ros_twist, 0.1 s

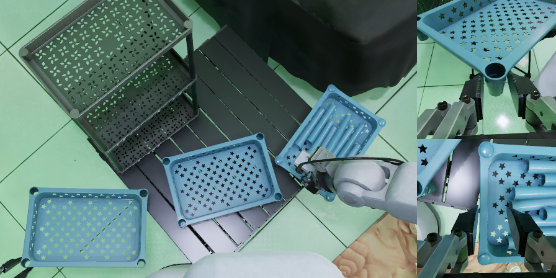R 313 -206 101, 21 11 -97, 80 -59 11, 33. L 94 458 191, 53 -55 -64, -71 -70 1, 24. Camera 103 47 1340, 24 0 -97, -1 -100 0

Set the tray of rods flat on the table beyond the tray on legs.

right_twist: {linear: {x: 0.005, y: 0.000, z: -0.094}, angular: {x: 0.02, y: 0.01, z: -0.07}}
right_gripper: {position: 0.034}
left_twist: {linear: {x: 0.000, y: 0.000, z: 0.000}, angular: {x: 0.00, y: 0.00, z: 0.00}}
left_gripper: {position: 0.000}
